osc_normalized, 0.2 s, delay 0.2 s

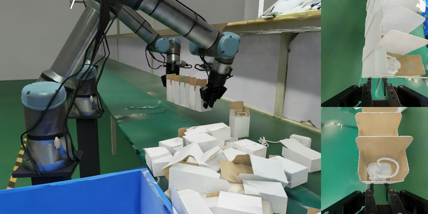R 573 87 85, -17 34 -93, 89 45 0, 26. L 438 364 85, -11 -49 -87, -84 -43 34, 26. Camera 274 -1121 364, 7 97 -23, 100 -7 0

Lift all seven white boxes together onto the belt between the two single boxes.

[0.063, -0.016, -0.067, -0.001, -0.002, -0.063, 0.40, 0.137, 0.004, -0.066, 0.000, 0.002, -0.061, 0.40]
